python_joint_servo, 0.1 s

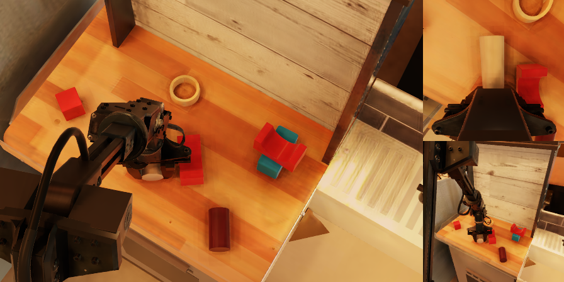R joints 22 31 21 3 37 -16, 301 125 19, 1 2 -100, 58 -81 -1, 29. Camera 98 -105 844, 31 21 -93, 56 -83 0
arm.servo_j([0.390, 0.535, 0.360, 0.057, 0.641, -0.280])
arm.gripper.move(0.029)

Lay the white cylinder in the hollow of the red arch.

arm.servo_j([0.384, 0.505, 0.368, 0.039, 0.667, -0.278])
arm.gripper.move(0.000)
